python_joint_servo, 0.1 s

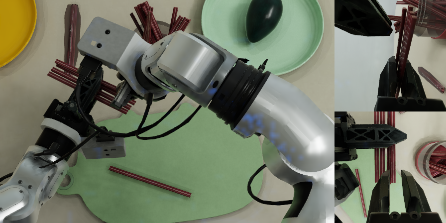R joints -92 -25 68 27 75 71 17, 335 47 123, 21 40 -89, 89 -46 0, 14. L joints -35 56 -68 -13 25 26 22, 362 90 101, 90 -44 -2, -2 1 -100, 5. Camera 26 -20 833, 36 2 -93, 0 -100 -2
right.servo_j([-1.611, -0.435, 1.186, 0.468, 1.311, 1.236, 0.303])
right.gripper.move(0.014)
left.servo_j([-0.607, 0.986, -1.179, -0.235, 0.436, 0.449, 0.375])
left.gripper.move(0.005)

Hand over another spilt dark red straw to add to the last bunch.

right.servo_j([-1.626, -0.475, 1.164, 0.430, 1.347, 1.282, 0.289])
right.gripper.move(0.020)
left.servo_j([-0.612, 0.987, -1.179, -0.239, 0.440, 0.448, 0.376])
left.gripper.move(0.000)
